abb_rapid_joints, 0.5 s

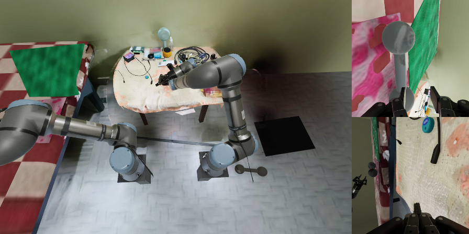R joints -69 -135 -95 -26 153 16, 594 97 554, -22 87 -44, 10 -43 -90, 0. L joints 3 -139 -53 -112 33 31, 321 975 675, 85 -26 -45, 46 -2 89, 45. Camera -199 -15 1469, 48 -2 -88, -5 -100 -1
T_ROB_R: MoveAbsJ [-68.7,-135.2,-94.8,-26.1,153.3,16.0], vmax, fine, tool0;
T_ROB_R: g_MoveTo 0.0;
T_ROB_L: MoveAbsJ [3.0,-138.8,-52.8,-112.4,33.0,31.5], vmax, fine, tool0;
T_ROB_L: g_MoveTo 44.6;

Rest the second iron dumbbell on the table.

T_ROB_R: MoveAbsJ [-68.3,-135.5,-94.8,-25.9,151.5,15.8], vmax, fine, tool0;
T_ROB_L: g_MoveTo 44.0;
